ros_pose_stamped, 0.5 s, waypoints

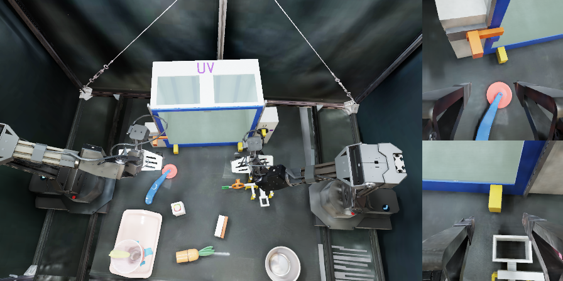R 161 -120 61, 71 19 -68, 22 -98 -5, 50. L 102 209 142, 51 -23 -83, -17 -97 16, 50. Camera -192 -4 1000, 39 2 -92, 6 -100 1
right_pose: {position: {x: 0.1607, y: -0.1203, z: 0.0611}, orientation: {x: -0.911, y: -0.091, z: -0.397, w: 0.065}}
right_gripper: {position: 0.0505}
left_pose: {position: {x: 0.1022, y: 0.2085, z: 0.1422}, orientation: {x: 0.954, y: -0.059, z: 0.276, w: 0.102}}
left_gripper: {position: 0.0500}

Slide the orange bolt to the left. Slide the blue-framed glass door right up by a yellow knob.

right_pose: {position: {x: 0.1649, y: -0.1155, z: 0.0544}, orientation: {x: -0.912, y: -0.068, z: -0.403, w: 0.037}}
right_gripper: {position: 0.0498}
left_pose: {position: {x: 0.1347, y: 0.2154, z: 0.1429}, orientation: {x: 0.887, y: 0.046, z: 0.460, w: -0.022}}
left_gripper: {position: 0.0497}
